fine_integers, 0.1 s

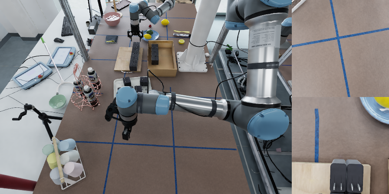R 518 -152 117, 0 0 -100, -100 2 0, 80. L 468 798 255, 4 -3 -100, -20 -98 2, 88. Camera 373 1117 1008, 2 -57 -82, -100 -4 0
51811,-15162,11712,-21964,22424,45,8016,46775,79778,25476,30963,-3191,672,8756

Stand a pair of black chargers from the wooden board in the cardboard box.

51883,-16892,6704,-21941,22486,30,8127,46776,79778,25478,30964,-3191,672,8760
